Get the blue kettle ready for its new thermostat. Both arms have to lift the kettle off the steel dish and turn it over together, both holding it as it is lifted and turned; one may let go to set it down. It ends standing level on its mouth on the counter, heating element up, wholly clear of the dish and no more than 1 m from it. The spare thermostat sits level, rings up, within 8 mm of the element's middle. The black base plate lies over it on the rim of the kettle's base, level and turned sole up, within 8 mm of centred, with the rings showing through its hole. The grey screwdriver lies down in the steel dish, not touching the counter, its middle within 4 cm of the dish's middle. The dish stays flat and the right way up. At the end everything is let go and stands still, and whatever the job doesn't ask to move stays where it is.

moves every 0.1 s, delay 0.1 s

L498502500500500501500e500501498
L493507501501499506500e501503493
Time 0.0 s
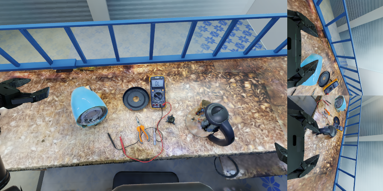C562 R618627282470557577593500536095e604640187 L396631338529558576593503462095e395634228

L487515501502498512500e501506485
L485520500503498516500e502508476
L482522499505498520500e503509469
L483520497507499523500e503508462
L488517494508500525500e503505457
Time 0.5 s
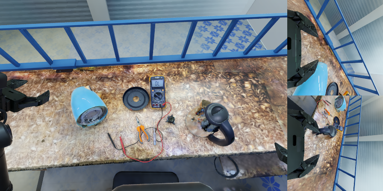C562 R618627282470557577593500536095e604640187 L388637339509558581589532468095e396636218

L495511492509501526500e503501454
L506504490511504525500e504497451
L517498487513507523500e504493448
L528493483514508520500e504487448
L538489479514510517500e504482450
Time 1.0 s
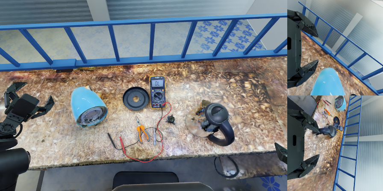C562 R618627282470557577593500536095e604640187 L389636336491536593563574477095e398635195

L546485476514512514500e504479454
L549484474514512511500e504476458
L549484472513511508500e503475464
L546486472510511505500e503476470
L539488475508509502500e503479476
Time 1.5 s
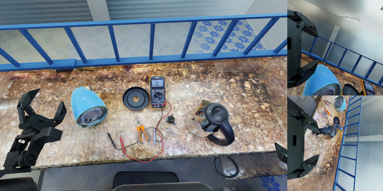C562 R618627282470557577593500536095e604640187 L413625325505508600541591491095e401625174

L529490481506507501500e502483483
L518495488503504501500e501490490
L507498495e500495496
L503499498
hold
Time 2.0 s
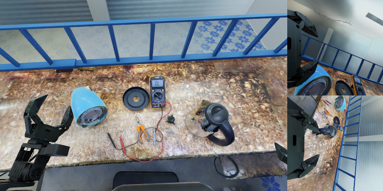C562 R618627282470557577593500536095e604640187 L423621319513500599539592495095e401619168

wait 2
L503502500500501498500e500500500
L508508499501502492500e500501501
L515516497502502485500e501502501
L517525493502502478500e502503501
L518532489501500472500e503504500
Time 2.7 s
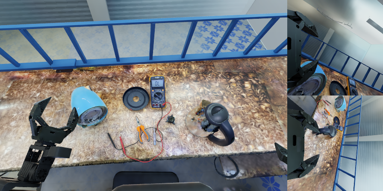C562 R618627282470557577593500536095e604640187 L427624317514495599553585497095e402620168

L511539486500496469500e503504500
L507544481499493467500e503504500
L499550477496490467500e503504500
L495554473494488470500e503503499
L492556470493486474500e503503499
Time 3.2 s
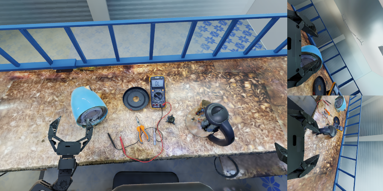C562 R618627282470557577593500536095e604640187 L429644308495490599590542509095e403621168

L491553469492487478500e503502499
L494542474493489484500e502501499
L497526483495493491500e501501500
L501510494498498497500e500500500
hold
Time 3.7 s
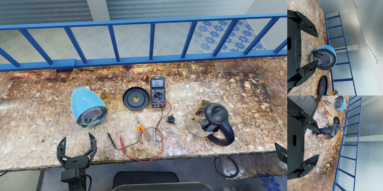C562 R618627282470557577593500536095e604640187 L425664296475504597596515524095e404622167

hold
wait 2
R498500502e500500502
R492499509501497501500e502502506
R482497520503493501500e504503513
R473495529505491501500e505504520
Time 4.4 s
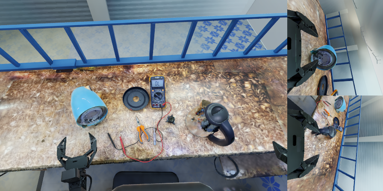C562 R616627285468556576592500539095e605641189 L425664296475504597596516524095e404622167

R464493535506488502500e506505526
R454490539506485502500e508504532
R446487542507484501500e510503538
R438484541507482500500e509501541
R431482537507481500500e510498544
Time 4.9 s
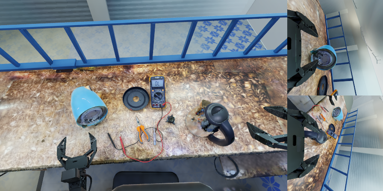C562 R590622305446547570579498562095e608642205 L425664296475504597596515524095e404622167

R425480532507480499500e510495545
R422482525506480497500e509492546
R422484518506480496500e509488546
R422487510505480495500e508485543
R426492503504481494500e508482542
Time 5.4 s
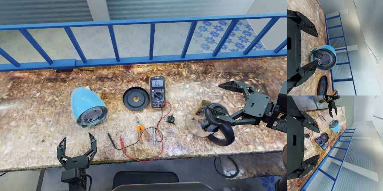C562 R554616316428543554555489582095e611639225 L425664296475504597596515524095e404622167

R432498496503483493500e507480538
R439503491502484492500e507479535
R447509487502486491500e506477531
R456513485501488491500e506477527
R464516484500490491500e506477523
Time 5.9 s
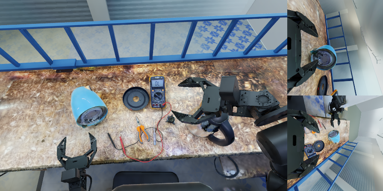C562 R522618311421551534529481594095e614629243 L425664296475504597596515524095e404622167

R473517486500492491500e505478520
R481518487500493491500e504481516
R487517488500495492500e504483512
R491515490499496494500e504486509
R495511493499497496500e503490506
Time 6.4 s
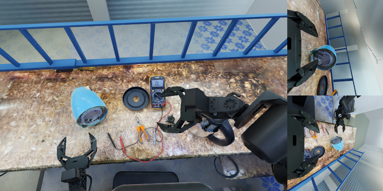C562 R510627304425562524514479597095e616620251 L425664296475504597596515524095e404622167

R498507497e502494503
R500503499e501497502
hold
hold
hold
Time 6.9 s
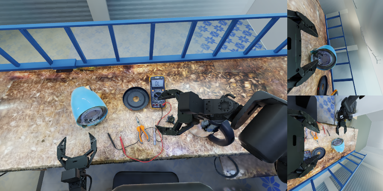C562 R509629302426564522511479597095e617618252 L425664296475504597596515524095e404622167

hold
R497500501e498499503
R491500504501500501500e497500505
R482499507503499504500e494502506
R472499509503498506500e492504507
R465501511503498507500e490504510
R458501512503498509500e488505511
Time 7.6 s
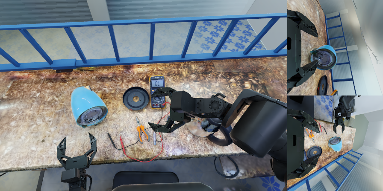C562 R500629306422558524512476596095e615619254 L425664296475504597596515524095e404622167

R453503511503499511500e486506511
R450505511503501512500e485506512
R449507509502502512500e483505513
R450510508501502512500e482505514
R453514507500504512500e482504513
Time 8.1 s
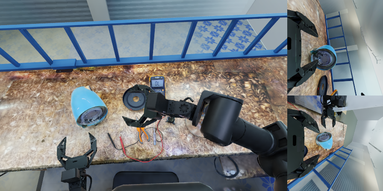C562 R476630312412538529520473594095e607621260 L425664296475504597596515524095e404622167

R458519506500506511500e482504513
R463523503499507510500e481503512
R469527503499508509500e482502512
R476530502498508508500e482502511
R484534502498509506500e483501510
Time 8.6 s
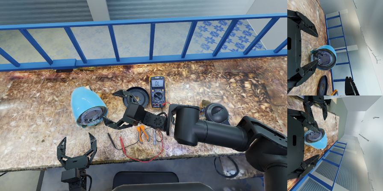C562 R457639317411519542539480590095e599623266 L425664296475504597596515524095e404622167

R492535502499510505500e484500510
R497534500499509504500e486499509
R502533500499508503500e487499508
R506529501499508502500e489499506
R508527500499507501500e491499505
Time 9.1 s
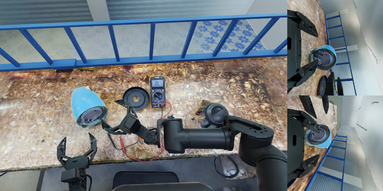C562 R456655319420512558557486581095e592624270 L425664296475504597596515524095e404622167

R508520500500505501500e493499505
R507515500500504500500e495499504
R504508500e497499502
R499502499e498499501
hold
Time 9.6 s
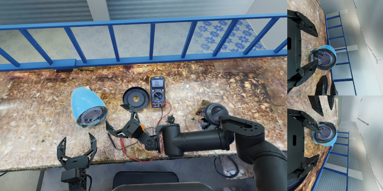C562 R460663319424511564563488576095e589623271 L425664296475504597596515524095e404622167

hold
hold
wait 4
R499500501500500500460 L499500503500501500460
R498500503500499500460 L498499506500501500460
R496500504500499500460 L497498508500501500460
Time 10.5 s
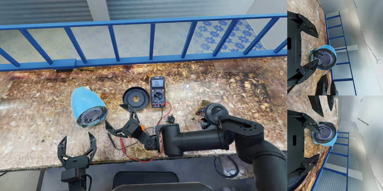C562 R459663320424511564563488577077e588623272 L425664297475504597596515524078e404622168

R496500505500499500460 L498499508500501500460
R495499504500499500466 L498500508500501500466
R496499505501500500476 L498501507500501501477
R496499503501499500487 L498501506500501501487
R496499503500499500495 L498501505500501500495
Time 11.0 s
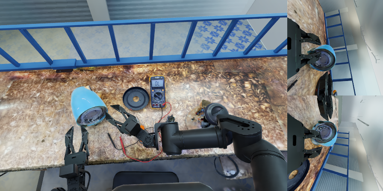C562 R458663321423512563562487578029e587623272 L424663300477504597596515522030e403623170

R496499504 L498501505
R496499503 L499500505
R497500503 L499500505
R497500503 L499501504
R497499502 L499502503
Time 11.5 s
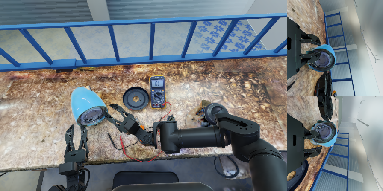C562 R456663323423511563561487578026e585623273 L424663302477503597597514522027e402624171

R497499501 L499502503
R497500502 L499502503
R498500502 L499501503
R498500502 L499501503
R498500502 L499501503
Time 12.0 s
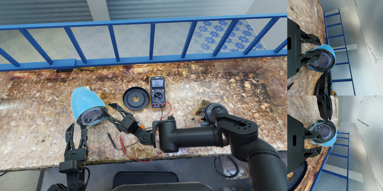C562 R455663324423511563561487578026e584623273 L423663303477503597597514522027e402625172

R498500502 L499501503
R497500501 L499502503
R497500501 L499502503
R498500501 L499502503
R498501502 L499502503
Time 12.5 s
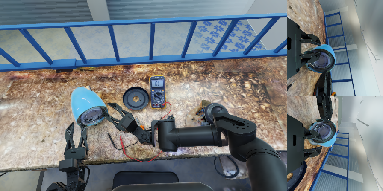C562 R454663324423511563561487578026e583623273 L423663305477503597597514522027e402625172

R498501501 L499502503
R498500500500500501474 L500502502499500501473
R499500500500500501474 L500502501499500501473
R500500500500500500482 L500501500499500500482
R500500500500500500493 L500500500499500500494
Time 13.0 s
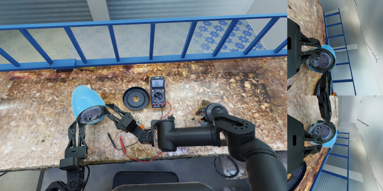C562 R453663325423511563562487578008e583624273 L423664305477504597596515522007e402626173

R500500499500500500493 L500500500500500500494
R500500499500500500493 L500500500500500500494
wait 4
R499496501499500499493 L499496501
R498492502 L499493502498500499494
R496481505496500498493 L497482505495500498494
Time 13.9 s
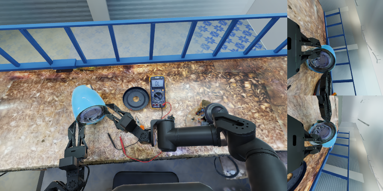C562 R453663325423512563562488578008e583622274 L422663306477505597596514522007e401624173

R495472508493500496493 L496472507494500496494
R495459508493500495493 L497461507493501496494
R496452507493500495493 L498454506493501495494
R500456506491502495493 L500459508492504495494
R503466506490505494493 L501468510490506494494
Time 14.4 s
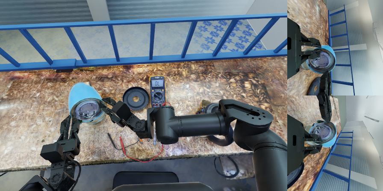C562 R452651327426531560562494578008e584610280 L421651308480524595598507519007e393613174

R505473506489507494493 L503474512489507495494
R506474508489507494493 L504475515489507496494
R509477508489507494493 L506477516489508496494
R510477509489507495493 L506477518490508496494
R510481507490506496493 L507481516492507497494
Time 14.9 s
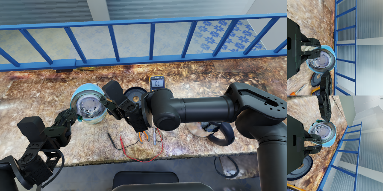C562 R457643328440555558571504570007e582598285 L425644313497549587600496506007e385604182

R510485506491506497493 L508485515493506498494
R509489504492505497493 L507489512493505498494
R510490502494505498493 L508491510494505499494
R511491500495505499493 L509492508495506499494
R512493498494505499493 L510494506495506499494
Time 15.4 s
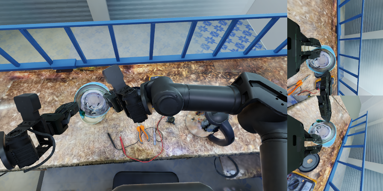C562 R464640329450568554579509561007e581591286 L430640317509562578599490496007e378598197

R511493498494505499493 L510495506495505498494
R511494497495505499493 L510495504495505499494
R511494495495505499493 L510496502495505499494
R511494494494504499493 L510496501495504499494
R511494495494504499493 L510496501495504499494
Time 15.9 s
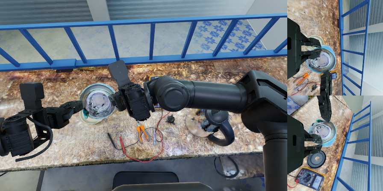C562 R471639327457576550584513552007e583589286 L436639318518570569598486488007e375593207

R508495497496503500493 L507496502496503500494
R507496496496503500493 L507497501496503500494
R509496493495504500493 L509498498495504499494
R510496492495504500494 L510498498495504499494
R510497492494504500494 L510498498495504499494
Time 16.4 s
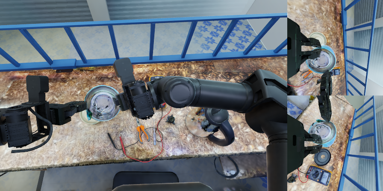C562 R476639323462581545588516545007e585588285 L441639317524576560597482483007e375589215

R509497493495503500494 L509499498495503500494
R508497494495503500493 L508499499495503500494
R508498494495503500494e507490498 L509500499495503500494
R508498494495503500493e507488498 L508500499496503500494
R508497495496502500494 L508500498496503500495
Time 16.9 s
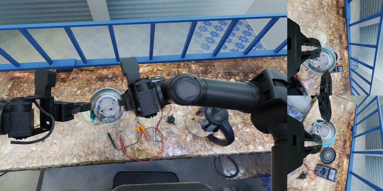C562 R482639319466586538591519537007e588587284 L446639315528581551596479480007e375585222

R507498495497502500494 L507500498496502500495
R506498496497502500493 L506500499497502500495
R505498496497501500493 L505500499497502500495
R504498497497501501494e505488498 L505500499497502500495
R504498498497502501494e505487498 L505500500497501500495
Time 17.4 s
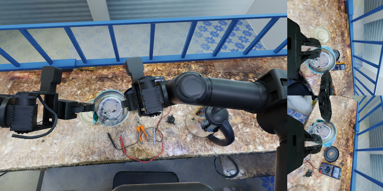C562 R485640317468589533592521533007e590585283 L449640314531584544595477477007e376582227

R505497499498501500494 L505500500498501500495
R504498499498501500494 L504500500498501500495
R503498499 L504501500498501500495
R503498499498501500493 L503501500498501500495
R502498498 L503501500
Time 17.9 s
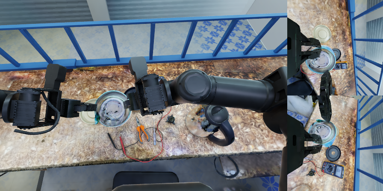C562 R488640315468590530593522530007e592583283 L451640313532586540594476476007e377580230

R502498499499501500494 L502500500498501500495
R502498499e502492499 L502500500
R502498500499501501494e502491499 L502500501
R502498500 L502501500499501500495
R502498500499501500494 L502501501
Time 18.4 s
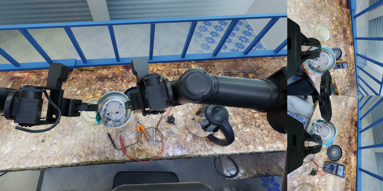C562 R489641314469591528593523528007e593581282 L453640313532587537594476475007e377579233

R501498500 L502501500498500500495
R501498500499500500494 L502501500
R502498500498501500494 L502501500498501500495
R502498500 L502501500
R502498501 L502500501
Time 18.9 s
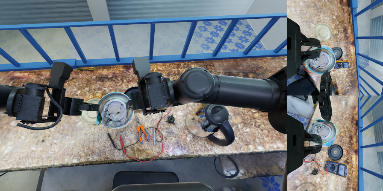C562 R490641314470592526593523527007e594581282 L454641313533588535594475475007e378578235

R502498500499501501494 L502500501499500500495
R502498500 L503501500498500499495
R501498501
R500498501
R499498501
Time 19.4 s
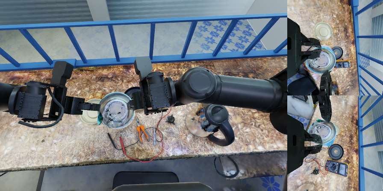C562 R491641314470592525594524526007e595581282 L455641313533588533593474475007e378578236

R499498501
R499498501
R499498501
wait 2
R499500500498500500494 L500501500499501501495
R499502500497500500494 L500503500498501501495
R499505500495500501494 L499505500495500501495
R499507499492500502494 L499506499491500502495
R499509500490500502493 L499507500490500502495
R499510500490500501493 L499508500491500502495
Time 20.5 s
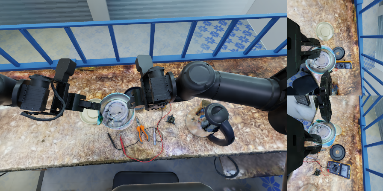C562 R491643314468593517593528523007e594582282 L455642313532591525594473477007e380576241

R499512499492500501493 L499511499493500502495
R499514499494500501493 L499513500494501501495
R499512498496500500493e497514501 L499510499496501501495
R500509498e498514500 L500507499
R499505498499500500519 L500504499500500500521
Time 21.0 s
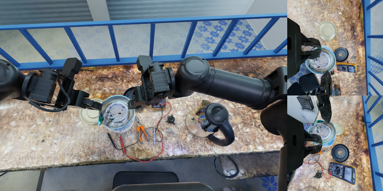C562 R491647314467594508593531520008e592585283 L454647313531594515594473480006e383574247

R500503499500500500519 L500501499500500500521
R501502499500500500516 L500500500500500500518
R502504499499500499507 L500500501500500500508
R503504500
R503504499
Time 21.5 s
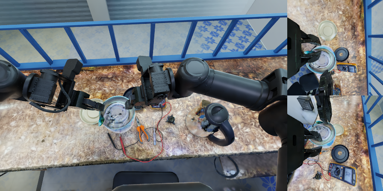C562 R490647314466594508593532520025e592587283 L455648313531594515594472480026e383574247

R502503498
R501503498
R501495499 L499494500
R500488500 L499488500
R501475508502501502508 L504474500502502501500
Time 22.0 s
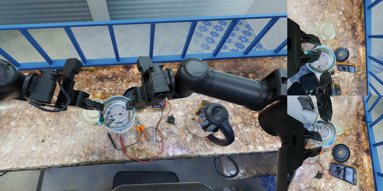C562 R491647313467594507593531520025e592586283 L455646313531594515594472480026e384573248

R503466515503502503508 L509464501504504501500
R509465527505505505524 L518460501508509501511
R511468536507507507521 L523461500511512501511
R514471539507508508533 L526461499511513501516
R513471538507508508524e512504494 L526461499511513502511
